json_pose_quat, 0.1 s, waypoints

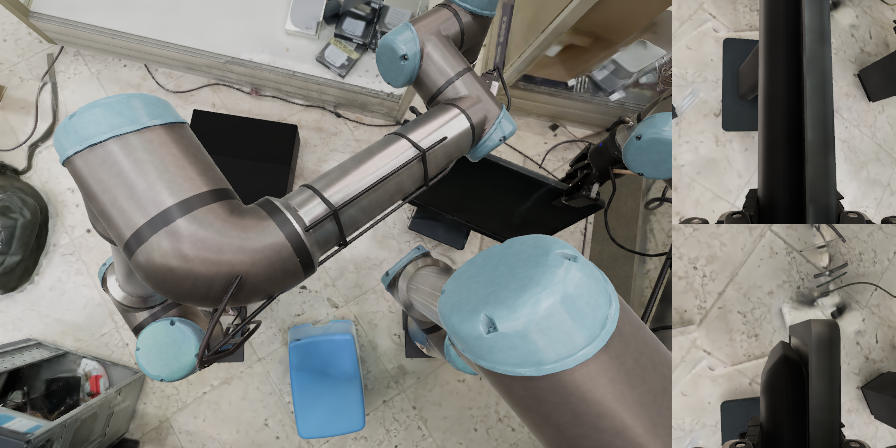R 300 -511 364, -29 10 -95, -86 41 30, 44. L 423 -231 350, -35 -6 -94, -87 40 30, 46. Camera 149 1 1056, 12 -4 -99, -1 -100 3
{"right": {"position": [0.300, -0.511, 0.364], "rotation": [0.096, 0.530, -0.834, -0.119], "gripper": 0.044}, "left": {"position": [0.423, -0.231, 0.350], "rotation": [0.164, 0.542, -0.821, -0.073], "gripper": 0.046}}

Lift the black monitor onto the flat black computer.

{"right": {"position": [0.306, -0.476, 0.373], "rotation": [0.097, 0.549, -0.822, -0.114], "gripper": 0.005}, "left": {"position": [0.416, -0.190, 0.361], "rotation": [0.165, 0.562, -0.808, -0.067], "gripper": 0.006}}
